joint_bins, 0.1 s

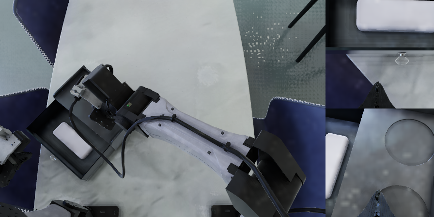R joints 53 109 83 -25 -6 -8, 292 182 129, 29 56 -78, 89 -46 0, 0. L joints 64 88 55 -66 28 104, 165 382 80, 36 -35 -86, -64 -77 5, 0. Camera 63 12 725, 35 -1 -94, -1 -100 1

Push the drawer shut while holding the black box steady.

120 131 129 127 118 116 0 128 131 123 137 128 128 0
